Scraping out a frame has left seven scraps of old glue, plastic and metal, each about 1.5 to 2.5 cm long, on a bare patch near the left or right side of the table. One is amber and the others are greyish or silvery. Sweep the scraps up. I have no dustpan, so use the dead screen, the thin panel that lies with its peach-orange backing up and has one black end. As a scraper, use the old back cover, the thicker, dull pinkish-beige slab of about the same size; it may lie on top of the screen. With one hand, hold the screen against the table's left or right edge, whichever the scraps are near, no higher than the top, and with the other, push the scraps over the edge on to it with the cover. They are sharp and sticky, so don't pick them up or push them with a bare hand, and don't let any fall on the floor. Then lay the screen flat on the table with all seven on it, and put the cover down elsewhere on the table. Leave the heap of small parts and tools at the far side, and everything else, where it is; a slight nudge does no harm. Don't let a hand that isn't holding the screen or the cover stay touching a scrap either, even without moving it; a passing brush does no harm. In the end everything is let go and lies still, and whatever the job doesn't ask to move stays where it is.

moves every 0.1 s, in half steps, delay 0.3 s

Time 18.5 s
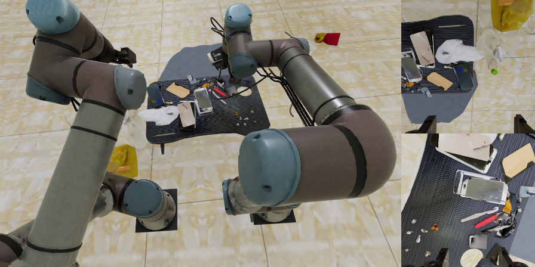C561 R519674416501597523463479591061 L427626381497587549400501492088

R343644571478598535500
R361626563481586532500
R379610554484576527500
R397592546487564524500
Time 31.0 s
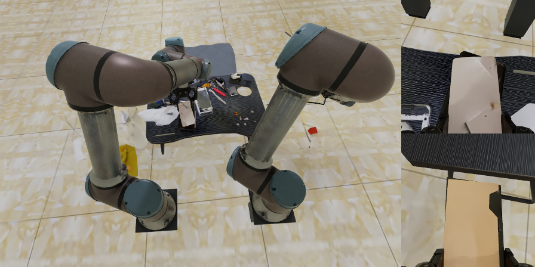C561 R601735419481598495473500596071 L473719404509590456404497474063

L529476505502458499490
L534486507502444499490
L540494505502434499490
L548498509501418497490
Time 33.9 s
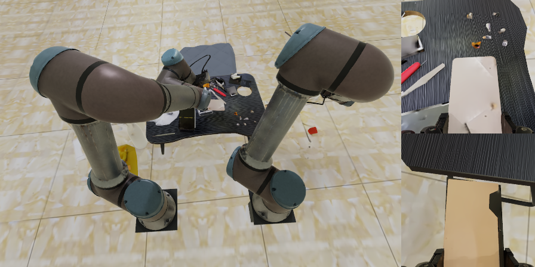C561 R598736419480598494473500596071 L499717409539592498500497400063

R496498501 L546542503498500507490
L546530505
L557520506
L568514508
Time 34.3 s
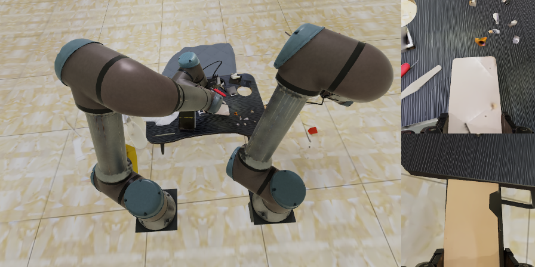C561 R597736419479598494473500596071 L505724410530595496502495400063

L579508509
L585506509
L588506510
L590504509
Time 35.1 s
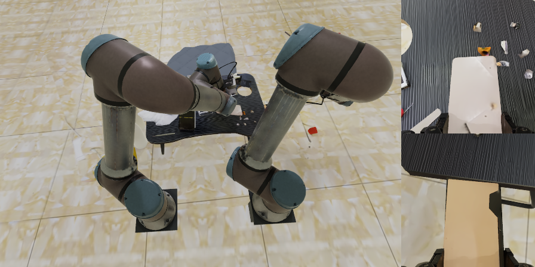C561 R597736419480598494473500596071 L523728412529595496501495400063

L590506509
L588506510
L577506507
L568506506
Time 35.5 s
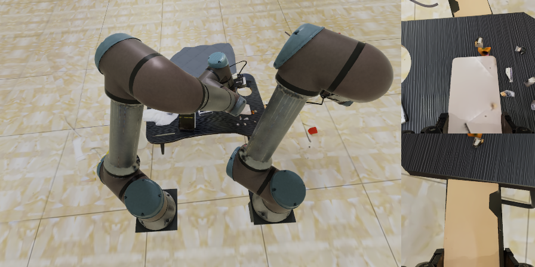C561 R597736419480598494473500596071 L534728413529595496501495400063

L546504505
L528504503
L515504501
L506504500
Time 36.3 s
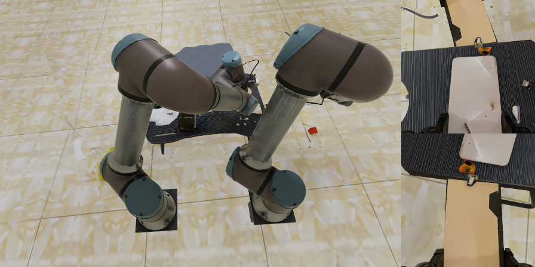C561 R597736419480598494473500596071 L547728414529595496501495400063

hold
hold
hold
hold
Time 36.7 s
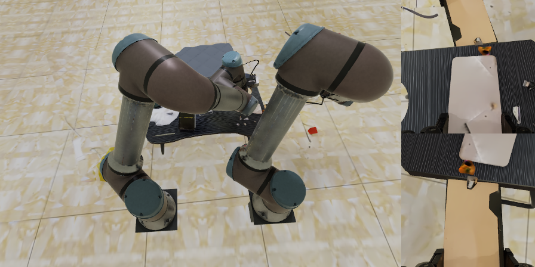C561 R597736419480598494473500596071 L547728414529595496501495400063

hold
R500500494 L503500497501494502490
R500498487 L508500493501490502490
R500498487 L515500488499478503490
R500500487 L521498482499470503490
R499500492 L531496487498472501490
R500502494 L539496491500476500490
R499502496 L549496500500484500490
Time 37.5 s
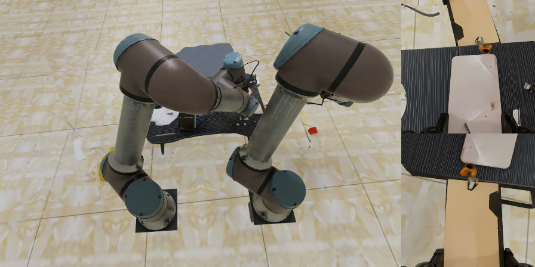C561 R597735418480598495473500596071 L548729413529596497506495400063

L555498506500490500490
L560500513
L562500515
L563500516
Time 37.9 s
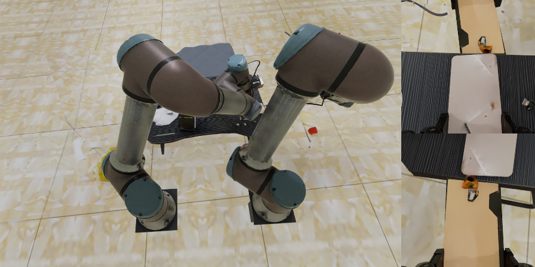C561 R597735418480598495473500596071 L552729412528596499516494401063

L563500516
L558500516
L551500514
L528490507
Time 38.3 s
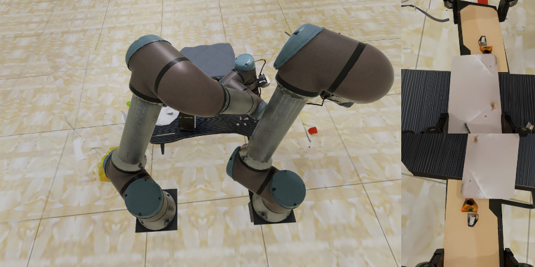C561 R597735418480598495473500596071 L559729414528596499517494402063

L505480502500502500490
L470468491
L439458483502506499490
R500500487 L394460469502506499490
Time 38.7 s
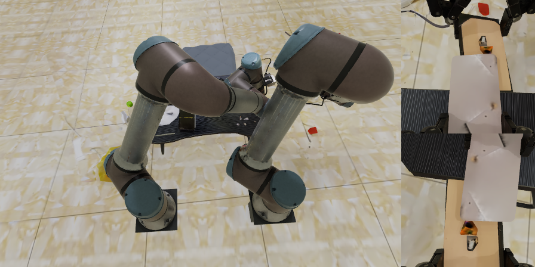C561 R597735418480598495473500596071 L565729415528596499517494402063

R502500476 L360468457502508499490
R503500467 L329478447500508500490
R503500461 L308484439500508500490
R503502467 L298488434500508500490
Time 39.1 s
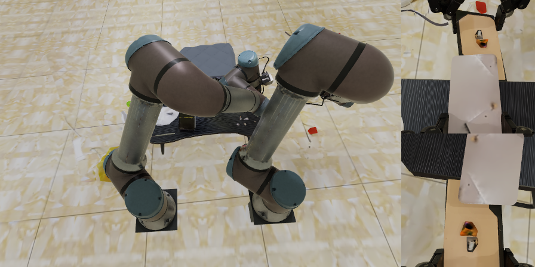C561 R597735417480598495473500596071 L559725413528596499515495401063

R502502476 L295490433499508498490
R499502485 L315500441499508498490
R499502492 L337510451499506498490
R499500496 L386522465
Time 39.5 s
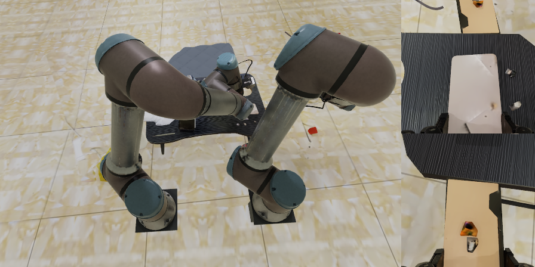C561 R598735414480598495473500596071 L537723407528596498512494401063

L427532479
L471532491
L503530497
L531524504
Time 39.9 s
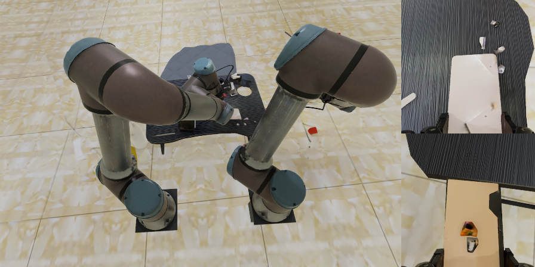C561 R598735413480598495473500596071 L517724400528596497509494401063

L551516508
L570508512
L584502516
L591500517
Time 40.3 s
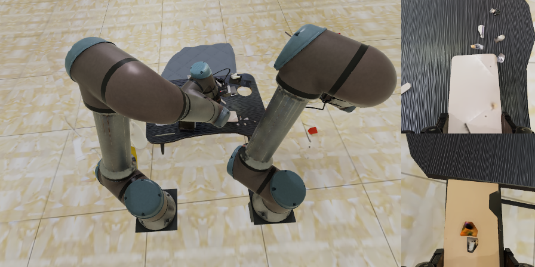C561 R598735413480598495473500596071 L515728400528596497509494401063

L595500518
L597500517
L597500517
L599500517
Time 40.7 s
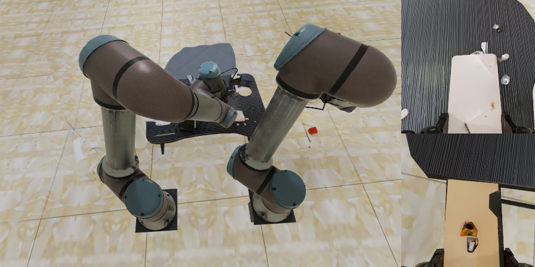C561 R598735413480598495473500596071 L525729401528596497509494401063

L599500517
L588500516
L577500514
L554500509
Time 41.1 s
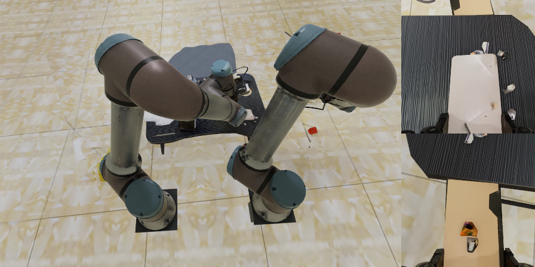C561 R598735413480598495473500596071 L535729403528596497509494401063

L534500507
L518500504
L510498503
L504498501
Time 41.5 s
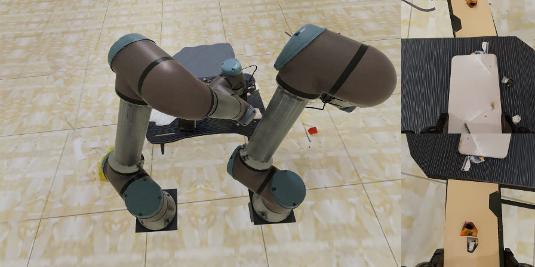C561 R598735413480598495473500596071 L546729405528596497509494401063

hold
hold
hold
hold
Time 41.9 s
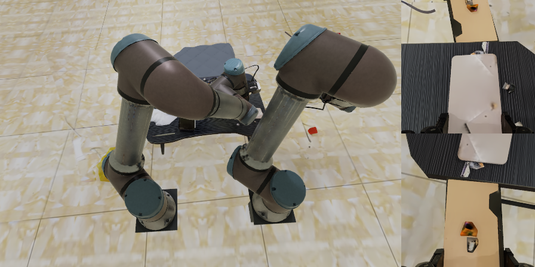C561 R598735413480598495473500596071 L547729405528596497509494401063

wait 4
L508498499501496502490
L514498497499492504490
L528498497500486506490
L541496496498482507490
L551498501500486506490
L558502508499490504490
L561504511499494503490
L562504515
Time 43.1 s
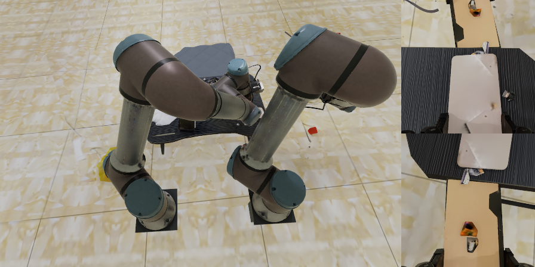C561 R598735413480598495473500596071 L550728405526596498514494401063

L558504514
L553504513
L528496507
L507486502
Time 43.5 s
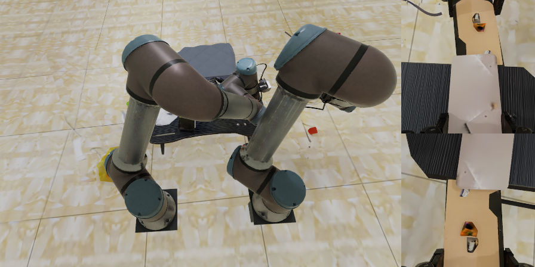C561 R598735413480598495473500596071 L557728406525597499517494402063

L473474490501502502490
L445462481501504502490
R501502489 L405466465
R502502480 L374474453500506500490
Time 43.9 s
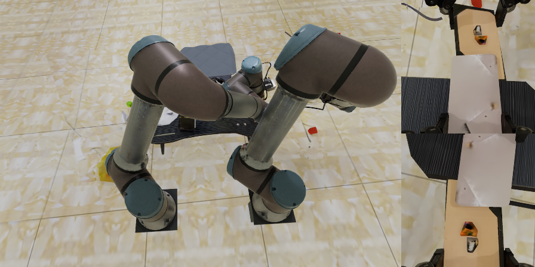C561 R598735413480598495473500596071 L562728407525597499518494402063

R503502465 L345484437
R505502454 L324490425500506500490
R505500452 L311492419500506500490
R505500454 L304494415500506500490
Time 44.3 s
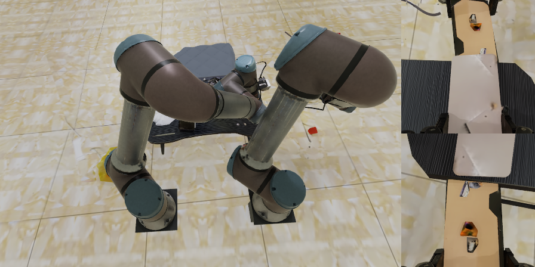C561 R598735412480598495473500596071 L552724404525597498516494401063

R503500467 L314500420
R503500478 L327504427500506500490
R502502487 L362518444
R499502492 L395528458
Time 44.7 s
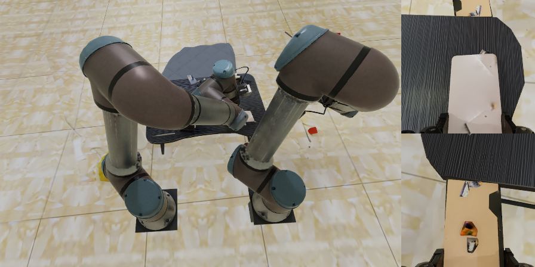C561 R599735407480598495473500596071 L530722395525597498513494401063

R500502494 L441534476
L477538489
L508532497
L527528504
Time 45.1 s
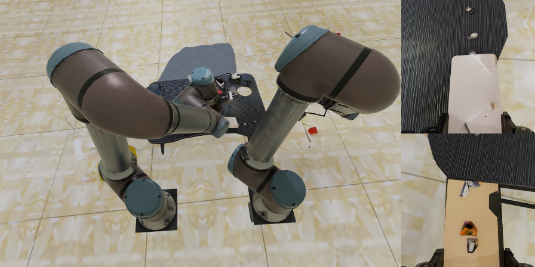C561 R599735405480598495473500596071 L513724388524597498511495401063

L548520509
L566512513
L577506516
L584504517
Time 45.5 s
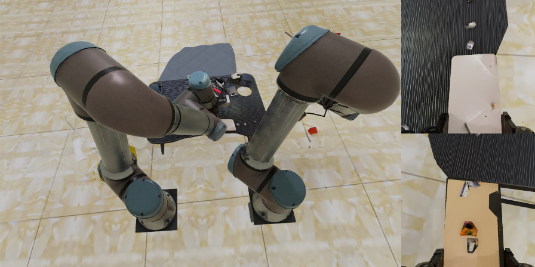C561 R599735404480598495473500596071 L512727387525597497511495401063

L589504518
L591504519
L593504519
L593502519
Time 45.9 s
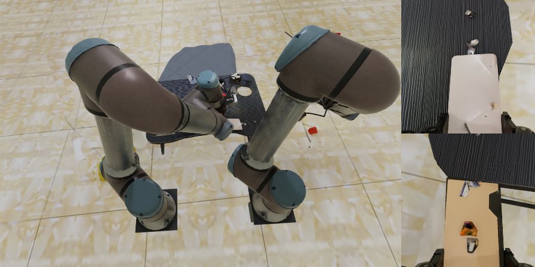C561 R599735404480598495473500596071 L520728389525597498511495401063

L593502519
L593502519
L591504517
L589504518
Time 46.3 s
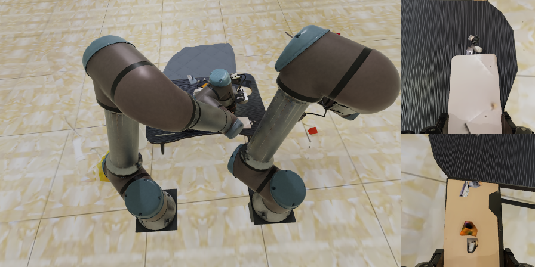C561 R599735404480598495473500596071 L532728391525597498511495401063

L577504516
L568504513
L548504509
L529504505
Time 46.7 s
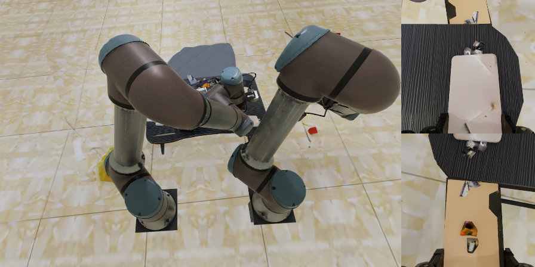C561 R599735404480598495473500596071 L543728393525597498511495401063

L516504503
L507504502
L503504501
L502502499
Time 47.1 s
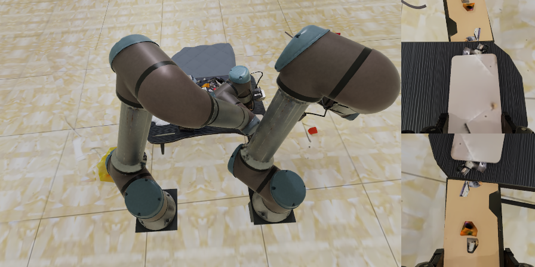C561 R599735404480598495473500596071 L549728395525597498511495401063

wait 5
R500500494 L498500501
R501498489
R501498489 L505500502
R499498492 L512498504499500503490
R500500494 L525498506
L537496508499500504490
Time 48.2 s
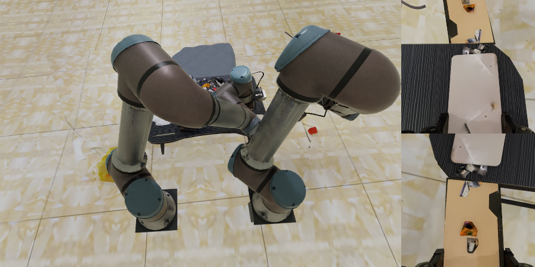C561 R599735404480598495473500596071 L550729395524597497511494401063

L546498510499498504490
L550500510501496504490
L548500511
L546502512
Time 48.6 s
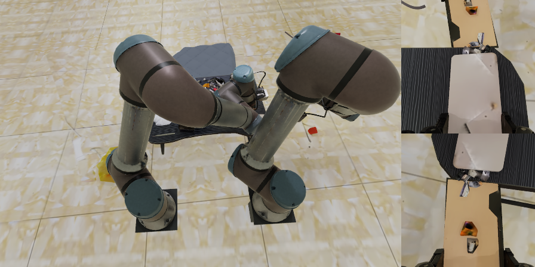C561 R599735403480598495473500596071 L552729395523597497511494401063

L525492506499500498490
L504480501501502496490
L472468493501504491490
L445456487502506489490
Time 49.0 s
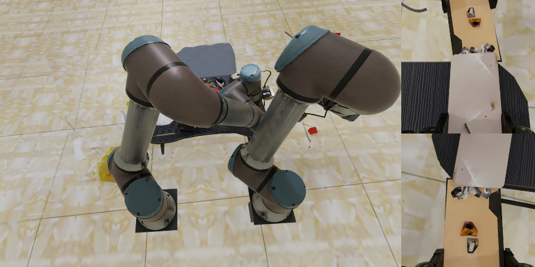C561 R599735403480598495473500596071 L558729396522598497513495401063

L403462483504502486490
L370474479503500484490
L335484481502502482490
L309492481504506482490
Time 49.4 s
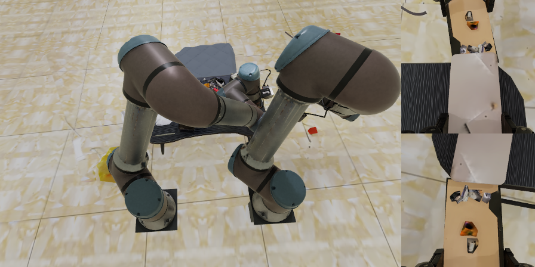C561 R599735403480598495473500596071 L557727396524597497511494401063

L308496482504508482490
L313498484505510484490
L349500486504510486490
L382498490502508489490
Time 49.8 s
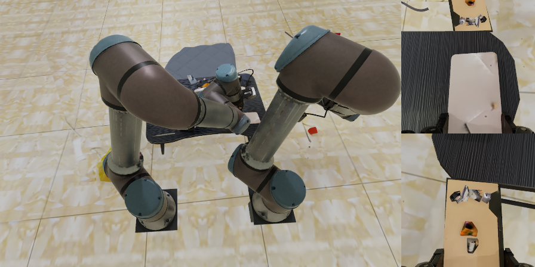C561 R599735403480598495473500596071 L540724394530595498510495401063

L423498493502506493490
L454498497
L476498498
L489496499
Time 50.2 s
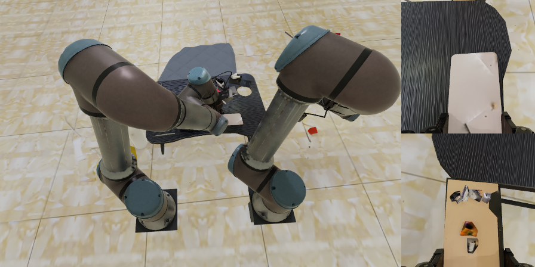C561 R599735403480598495473500596071 L518724392536593498506495400063

L494496500
L498496501
hold
hold
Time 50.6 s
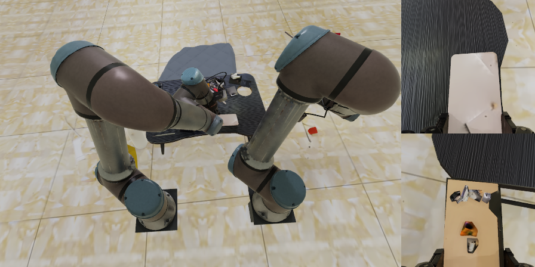C561 R599735403480598495473500596071 L514724392537593498504496400063

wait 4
R499490498 L500510500
R499480498 L500518500499500503490
R496468499 L500530500499500504490
R491460499 L499542498498500507490
R468466498 L499542498498500507490
R442476497 L499538498
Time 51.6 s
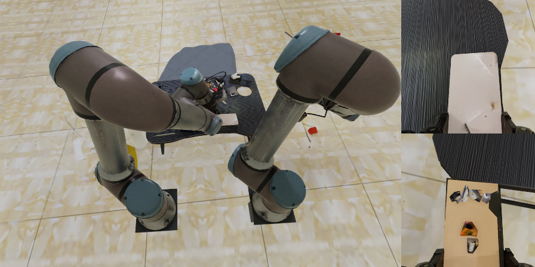C561 R599734403480598495473500596071 L513724392537593498504496400063

R413486494 L499532498
R500500500500500500490 L500500500500500500490
R500500500 L500500500
hold
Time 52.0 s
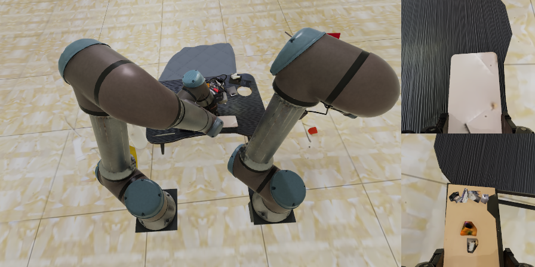C561 R599730403481598495473500596071 L513729392535594498504496400063

R496498501
hold
hold
hold
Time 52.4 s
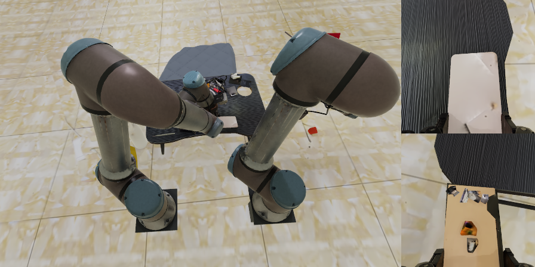C561 R599730403480598495473500596071 L514729392535594498504496400063

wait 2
R502500499499500503490 L500506500499500503490
R504500501499500504490 L500512500499500504490
R504500501498500507490 L500516500
R505500502499500509490 L500518500
R505500502499502511490 L502514499
R505498502498502511490 L502510499
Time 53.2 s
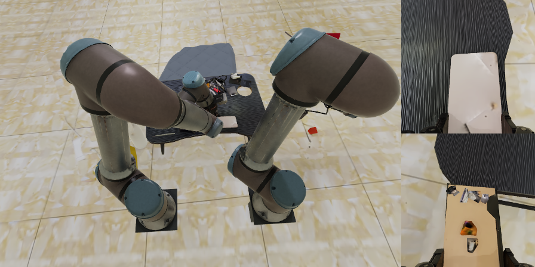C561 R598730403480598495473500596071 L513729392535594497504496400063

R503498501498502511490 L502506499
R503500501498502511490 L502504499
R503500501498502511490
R503500501498500511490
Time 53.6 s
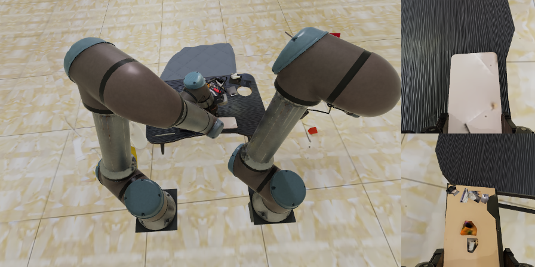C561 R599729403476597494473499596071 L513731392534594497504496400063

R503500501498500511490
R503500501498500511490
R498500501499502511490
R494500500499502509490
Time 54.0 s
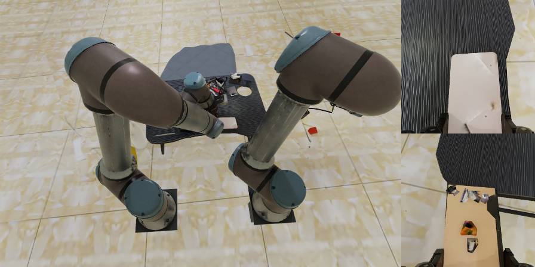C561 R599729403471595493474499597071 L513731392534594497504496400063

R475500500500502506490
R455500499
R434502498
R414502496
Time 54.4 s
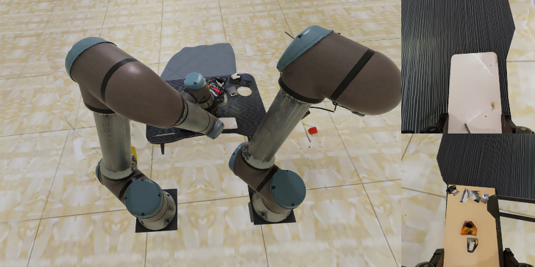C561 R598729403467594492474499597071 L513731391534594497504496400063

R405502495
R398502493
R396502492
R394500492
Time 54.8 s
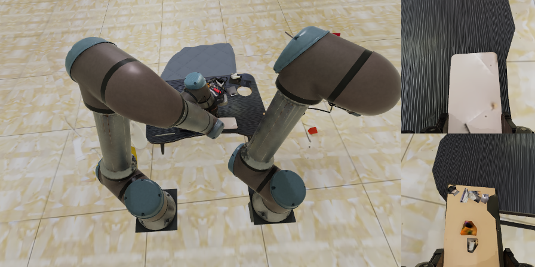C561 R591729403465594492475499597071 L513731392534594497504496400063

R394500492
R392500493
R401502494
R411504495
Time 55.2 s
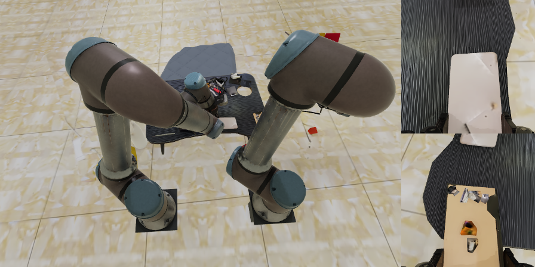C561 R578730402465594492475499597071 L514731392534594497504496400063

R435514497
R457522498
R477522500
R487522500
